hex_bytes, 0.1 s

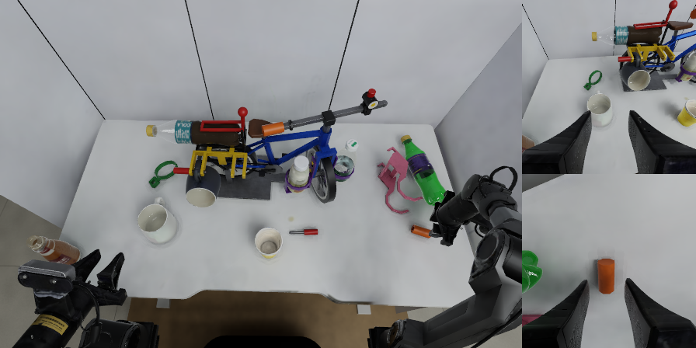R 464 783 272, 1 100 -1, -33 0 -94, 38. L -295 558 134, 13 49 86, 99 -1 -14, 40. Camera 850, -1 87 49, 100 1 0

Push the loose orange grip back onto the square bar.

8058008478008008009BE8008008008008008009A1
